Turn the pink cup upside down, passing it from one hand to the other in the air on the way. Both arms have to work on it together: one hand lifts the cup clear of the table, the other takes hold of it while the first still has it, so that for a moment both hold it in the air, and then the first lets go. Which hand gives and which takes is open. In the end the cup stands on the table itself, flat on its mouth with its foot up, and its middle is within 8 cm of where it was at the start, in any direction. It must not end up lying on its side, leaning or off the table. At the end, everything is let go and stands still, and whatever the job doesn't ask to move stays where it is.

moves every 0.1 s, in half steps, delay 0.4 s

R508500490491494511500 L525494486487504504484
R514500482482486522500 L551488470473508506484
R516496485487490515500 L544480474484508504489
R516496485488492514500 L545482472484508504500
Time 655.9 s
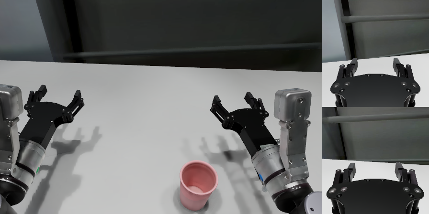C545 R541588348477499597403495477066e579582206 L453591352512496599401495512067e438584206

R514498479482488522500 L555494466473508506500
R516498485487490515500 L549480474483508505500
R516496485488490514500 L549482474481508503500
R515498481483488520500 L557492467474508504500
R516498485487492515500 L551480475484508504500
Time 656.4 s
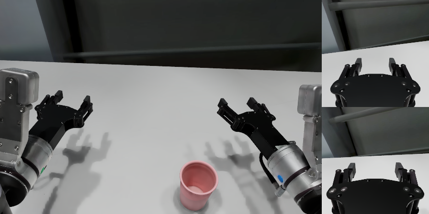C545 R543588344467507594408476470066e583581203 L463591346517517597402494518051e438584203

R516498485487490515500 L549484474484508504500
R514498479482486522500 L557490467476508506500
R518498487487490515500 L552484474483508502500
R516498485487490515500 L552482477483508502500
R515498481482488522500 L558494469474508504500
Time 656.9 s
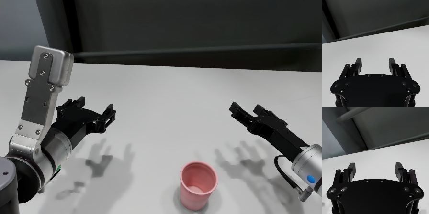C545 R546588340457513589416458466066e587580201 L475589339522536591404495526051e439584204

R518498487487492515500 L552484477483508502500
R518500487485490516500 L552488477481508503500e482492552
R517500480481486523500 L558498469473510506500e406466605
R519500488487492515500 L548498472478510509500
R518500487487490515500 L550508463471512513500e431456609
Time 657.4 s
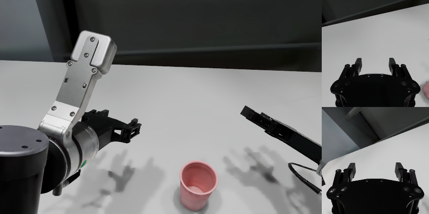C545 R549587335445517582429440464066e591578201 L487589331526556579406497533051e443585212

R517498480481484523500 L562512455464514514500e452446620
R519500491487492515500 L544508465473512511500e463452596
R517498489487492515500 L547508465468512513500e494458589
R514496482482488522500 L545508470468512513500e461416617
R517498489487492515500 L538500482480510508500
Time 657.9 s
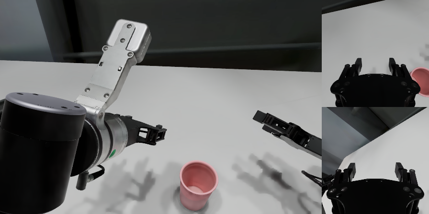C545 R552587330433518572445423467066e594577203 L499588325529567568407502538051e434579227

R513500491488492514500e531486510 L510502496487506512500
R512498486488490516500e539480510 L523506487481506506500
R512504486487490512500 L520504492485506508500
R508504490490494509500 L513502496491504505500
R507500493492494510500 L513504494490504504500
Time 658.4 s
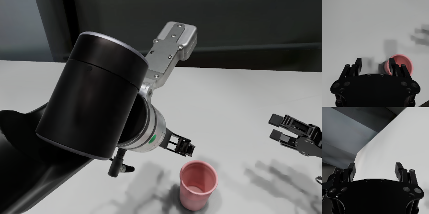C545 R555587327424516563460412474066e598576206 L510590317530584546411507545051e427565250

R507500493492494510500e536478507 L513506494489504502500e499456531
R507500493492494510500e544472506 L512504495490504504500e499452531
R505506490490494507500 L507504496491504505500
R505504490491494508500 L510504496490504504500
R506500492494494508500e529478508 L513504494489504502500e506460524
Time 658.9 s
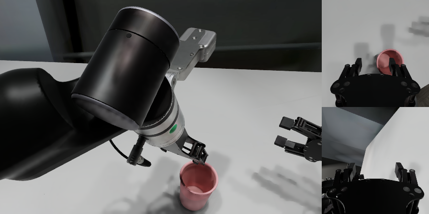C545 R558586324418512557472406480066e604573208 L515592314528590534413510548051e426553260

R504500496496496504500e535472506 L509502498493502501500e496454522
R501506499 L498498504
L496500504
hold
hold
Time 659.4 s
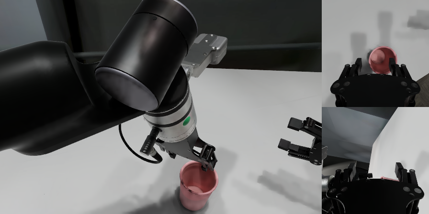C545 R559586322415509552480403485066e611568209 L518593312528593524414513549051e427545266

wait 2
L501522499
L504538499
L504544496501500501500e499494501
L504526496e495478507
L496518501
L499516501
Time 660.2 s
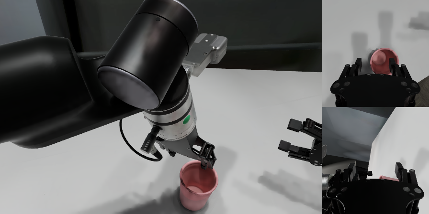C545 R559586322415510551480403485066e613566210 L518595313527593524414512549051e426542267

L501520499
L503520497
L503518497e501490504
L503516497e500486506
L499514501
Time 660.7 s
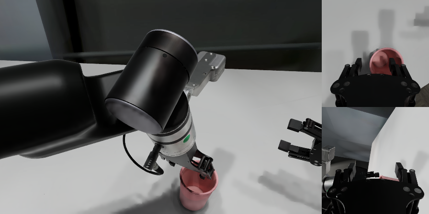C545 R559587322415510551480403485066e613566210 L518601313527593525414511550051e426541268

L499512501
L501506499500500500460
L501504499499500499460
L501502499500500500460
L500502500500498500479
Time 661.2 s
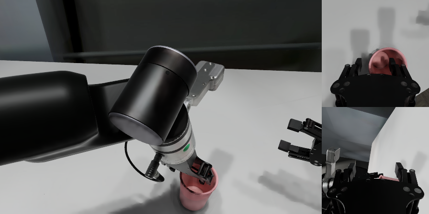C545 R559587322415510551480403485066e613566210 L519605312527593525414511550051e426540268

L500500500500500500494
L501500499500500500495
L501500499500500500495
hold
hold
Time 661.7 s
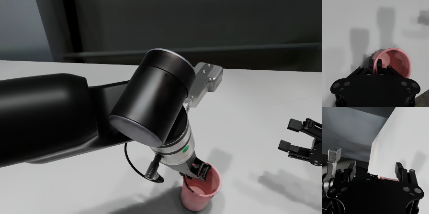C545 R559587322415510551480403485066e613566210 L518606313527593525414512549006e426541268

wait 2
R499498499498500504500 L501484499496496487495
R497494497497500506500 L503468500494492476495
R493494495496500504500 L497468506494488467495
R492490494497500506500e521482497 L498474504495488464495
R490490492495500507500e527476497 L496482504493486466495
R489498491496498504500 L497480506492486464495
R486496491496498504500 L497480506492488464495
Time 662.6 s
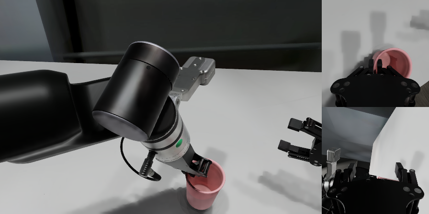C545 R559586322415509551482403487066e613566210 L520602312537590523414523546006e422542265

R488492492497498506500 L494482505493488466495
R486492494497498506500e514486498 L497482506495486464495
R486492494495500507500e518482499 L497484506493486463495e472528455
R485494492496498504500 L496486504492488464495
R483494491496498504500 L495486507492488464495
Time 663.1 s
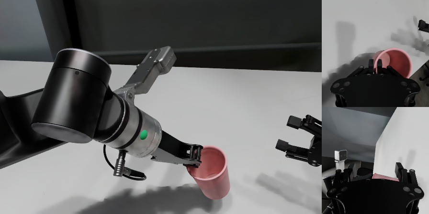C545 R557584321414507551486401490066e616563209 L520596313562575523423553534006e411546256

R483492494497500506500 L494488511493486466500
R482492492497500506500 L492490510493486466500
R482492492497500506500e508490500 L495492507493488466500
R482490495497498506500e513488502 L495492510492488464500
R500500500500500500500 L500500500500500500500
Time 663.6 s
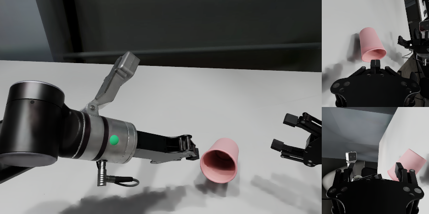C545 R554582320414505551491401493066e618561209 L521591314581552527442578523000e405551246

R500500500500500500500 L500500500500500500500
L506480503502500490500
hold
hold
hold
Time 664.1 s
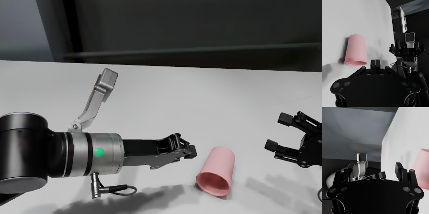C545 R551581319414503551493400495066e619560209 L521590315588537531457589516000e403555241

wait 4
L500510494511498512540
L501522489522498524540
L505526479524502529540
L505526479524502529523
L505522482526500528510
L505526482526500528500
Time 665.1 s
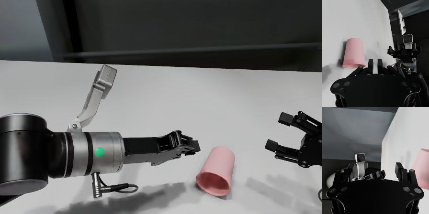C545 R551581319414503551494400495066e619560209 L521590315586537534454587520018e403555241

L506526483524500529500
L508524485523500528500
L509522486524502527500
L506524486526502528500
L508524488524500529500
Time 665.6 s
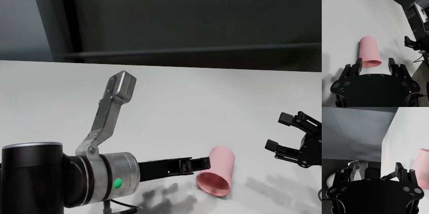C545 R551581319414503551494400495066e619560209 L520597312574551545433564537050e403555241

L509524489523500528500
L510512491513502515500
L507510493512502513500e516514499
L501512499516500518500e518516499
L507518493515500516500
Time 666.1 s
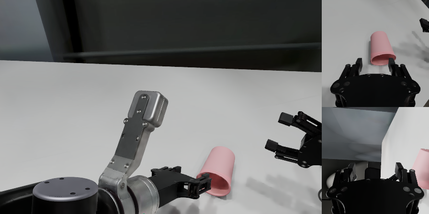C545 R551581319414503551494400496066e619560209 L520604311558557558419534548050e407557243

L505518493513500518500
L505518493513500518500
L506516495515502516500
L504516496509502513500
L503510497504500507500
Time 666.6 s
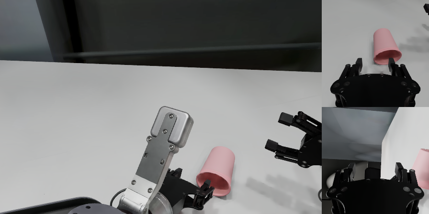C545 R551581319414503551494400496066e619560209 L521607311549557566415515551050e411560244

hold
hold
hold
hold
hold
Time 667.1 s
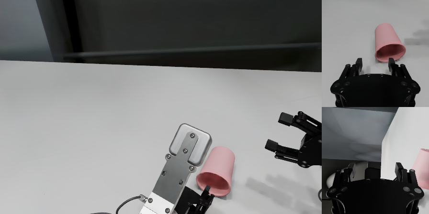C545 R551581319414503551494400496066e619560209 L521610310543556571414501552050e415561246

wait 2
L511508515500502500500
L519516526
L518514529500502500500
L512506516
L509504516
L509506516
L508504517
L509502516
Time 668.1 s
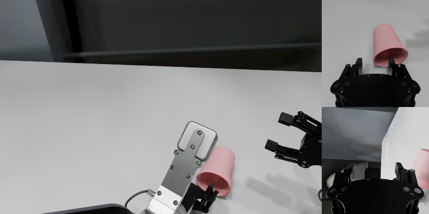C545 R551581319414503551494400496066e619560209 L524613314544556570415501553050e418562248

L509502516
L508502515
L506502513
L505500512
L504498507500500497460
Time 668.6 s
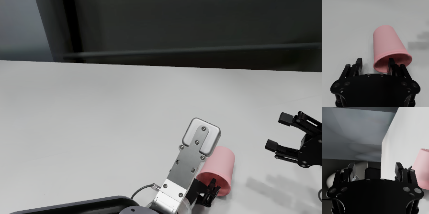C545 R551581319414503551494400496066e619560209 L526615317544556570415501553050e420562249

L501496504500500497460
L500498503500500500462
L499498501500500500480
L499498501500500500494
L499498501500500500494
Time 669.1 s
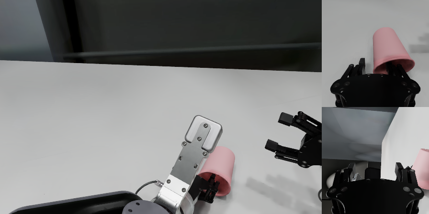C545 R551581319414503551494400496066e619560209 L527615319545556570415501553029e422563250

L500500500500500500494
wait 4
R498498504499496501500 L491472502500506500494
R497494508497494503500 L483442505501512499494
R499494511 L481442512504508499494
R497494511499494501500 L481452512504518499494
R492496512497490503500e508488536 L484450506503532497494
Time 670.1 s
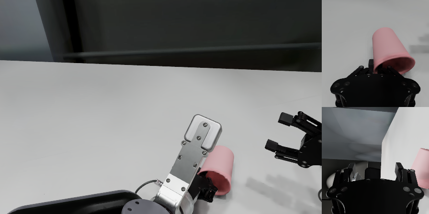C545 R551581319414503550494400496066e619560209 L527615319545556569416502554007e421562250

R488492519500492503500e508486541 L471442518506532497494
R484494518499492501500 L472442520506532497494
R478494517497492503500 L472444520506534497494
R475494517500492503500 L471444524506534497494
R478496515500494503500e500492533 L470450527506528497494e479466500
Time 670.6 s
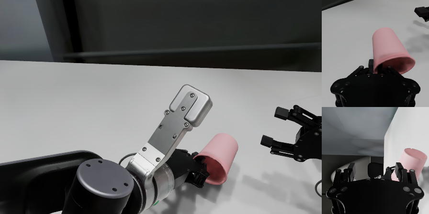C545 R549580321410502544497400498066e619560215 L524602320560554560428503569007e411552251

R482496513e507484529 L475458526506522497494e487476501
R487500509499496499500 L481468520504518499494
R493498507 L487482515503510500494
R495498507 L490484512503508500494
R494500505 L492486510501512499494
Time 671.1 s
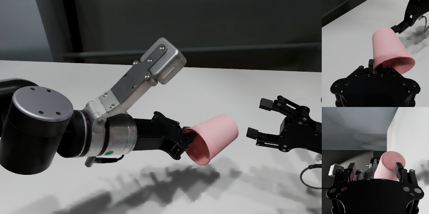C545 R543578324408500538500400499066e618560223 L519588323577549540453502588007e403541252

R491500505e508486515 L490486512503510500494
R494498505500500500500e511482517 L491488511503508500494
R496500504500498500500 L495488507501508499494
R495498507 L494490508500508500494
R495498507 L494490508500508500494
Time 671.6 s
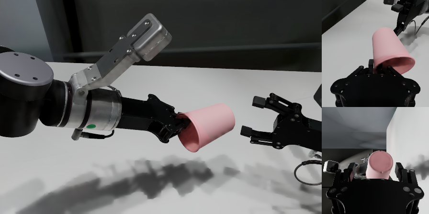C545 R541578325407500537500400500066e618559225 L516583326582548532463501593007e402537253

R497498503 L495492507
Re508488509 L497498503
Re508488509
hold
hold
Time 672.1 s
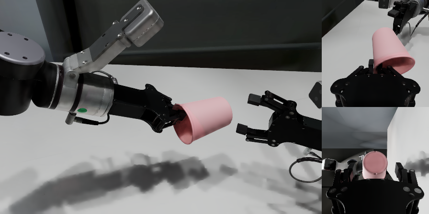C545 R539578326407500536500400500066e619557228 L515580327584547526470501595007e402535254

R503498503
hold
hold
hold
hold
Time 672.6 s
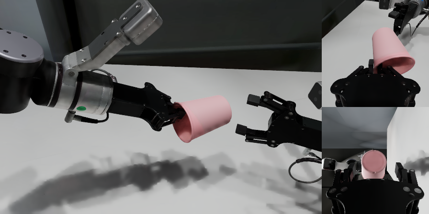C545 R539578326407500536500400500066e620556228 L515580327584547526470500595007e402535255

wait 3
R480498505499496501500
R463498507498494504500
R459494505498494504500
R477498502
R482498501
R477500499e501494510
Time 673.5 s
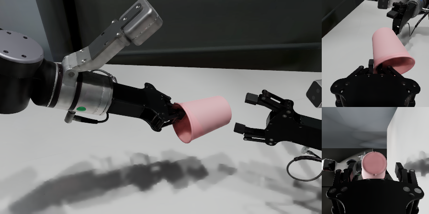C545 R537578327406500535501400500066e619556229 L515580327584547526470500595007e402535254

R476498497e502492511
R480498496
R482496498
R482496498
R482496498
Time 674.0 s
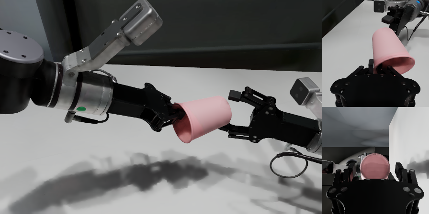C545 R531578327406499534502400501066e617557232 L515580327584547526470500595007e402535254

R485498498
R490498498500498503494
R496498498500498503494
R499500499499500501488
R499500499500500500488
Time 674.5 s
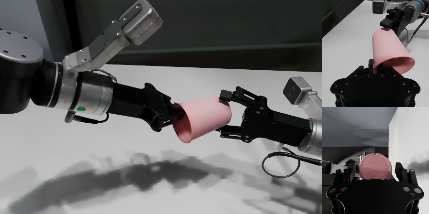C545 R527578327406499533501400501066e616557233 L515580327584547526470500595007e402535254

R499500499500500500488
R499498499500498500488
R499498499500498500494
R497498500500500500494
R497498500500500500494
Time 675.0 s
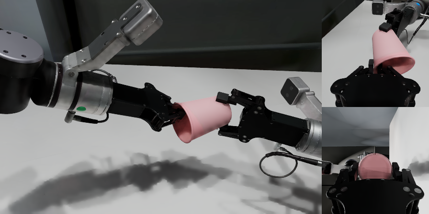C545 R527578327406498533502400501055e616558233 L515580327584547526470500595007e402535254

R499498499500500500504
hold
hold
L501500501500500500527
L501500501500500500527
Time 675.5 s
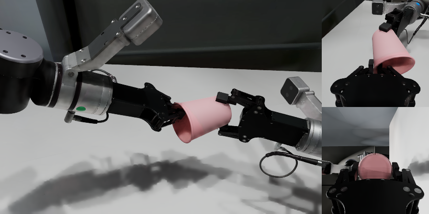C545 R527578327406499533502400501055e616558233 L515580327584547526470500595007e402535254

L500500500500500500522
R501504501 L499500501500500500506
R501504501
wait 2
L480490493
L462480488
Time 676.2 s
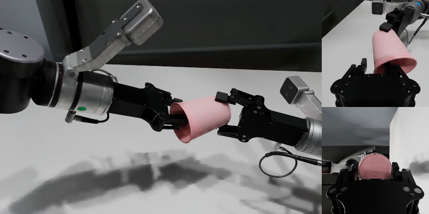C545 R526577327406498533502400501055e616557233 L515580327584547526470500595032e402535254

R503504500506500486500 L447468486
R504508499514500474500 L441462483
R503500500512500481500 L458472490
R500498497511498479500 L458474490
R502504496514498471500 L450468484
R501496499512500481500 L459474491
R497498494512500481500 L485488498
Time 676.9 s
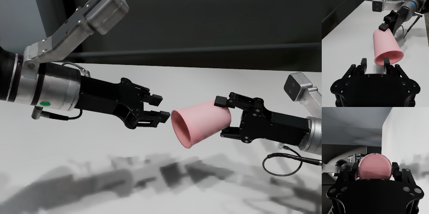C545 R527579327406507533492400496055e618556233 L504575324584547526470500595032e395531248

R499508490516500470500 L500496497
R498508489517498465500
R495506486517498465500
R495506486519498467500
R492506483519498467500
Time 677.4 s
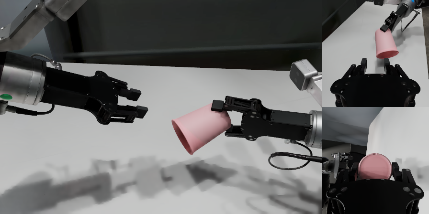C545 R527581326409523534471405486055e621552232 L497570322584547526470500595032e391528243

R492508483516500467500
R489508483517498468500
R489510483519498467500
R491512481517498465500
R490512480519498467500
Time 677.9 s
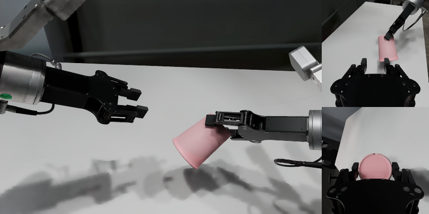C545 R527584323420545539443422473055e625548231 L497570322584547526470500595032e391528243

R489512483519498467500
R487514482517498468500
R487514482517498468500
R488518481516498467500
R485518481516498467500
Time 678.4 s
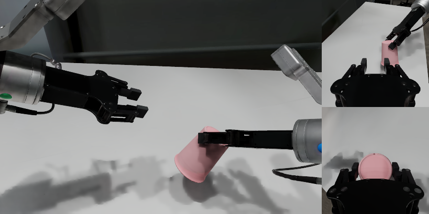C545 R526589319437561547423449462055e625547232 L497570322584547526470500595032e391528243

R487520482516498467500
R488522484516496467500
R489526488512496478500
R491524490508498488500
R496524493503500492500
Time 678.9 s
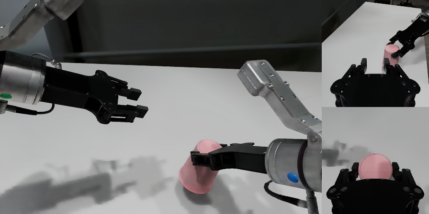C545 R525594316457570557412481457055e621551235 L497570322584547526470500595032e391528243

R497518494502500493500
R500514497
R499514499
R500516500
R500516497
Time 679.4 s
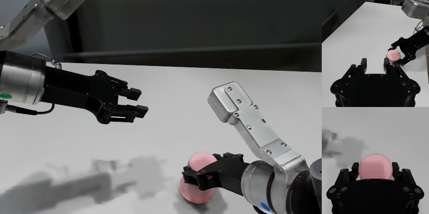C545 R523600313468571563411499455055e617555237 L497570322584547526470500595032e391528243

R500514497
R499508499
hold
hold
hold
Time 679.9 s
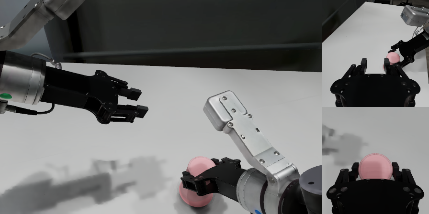C545 R523603313469571563411500455055e616556237 L497570322584547526470500595032e391528243

R501502499500500500514
R501502499500500500512
R503502500500500500509
hold
hold
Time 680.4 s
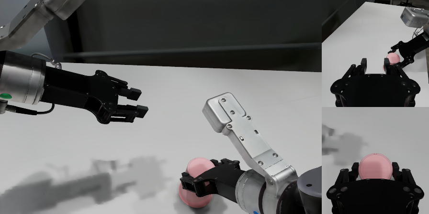C545 R523604313468571563411500455055e616556237 L497570322584547526470500595032e391528243

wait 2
R502474496504498504500
R506448492508496506500
R510438496519488512500
R510444502525482518500
R525460510526484517500
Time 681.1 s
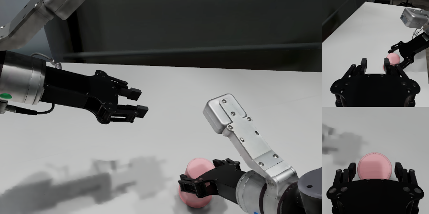C545 R523604313468571563411500455065e617555236 L497570322584547526470500595032e391528243

R530466518527484518500
R544482533525484518500
R552494545522486515500
R546500539515492508500
R537504531510496505500
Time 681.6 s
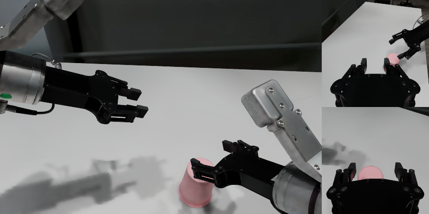C545 R526590314451552570417498444065e627545229 L497570322584547526470500595032e391528243

R528504528510496505500
R528506528508496503500
R523506522506498503500
R519502518506498503500
R513500515
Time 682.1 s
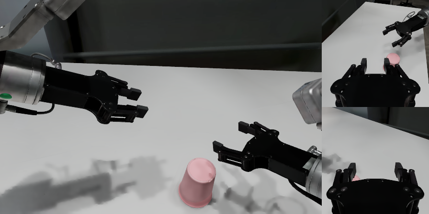C545 R535588322439534571424499435065e632538225 L497570322584547526470500595032e391528243

R512502513503498503500
R509500513
R511500515504500502500
R509498513506500503500
R505498509
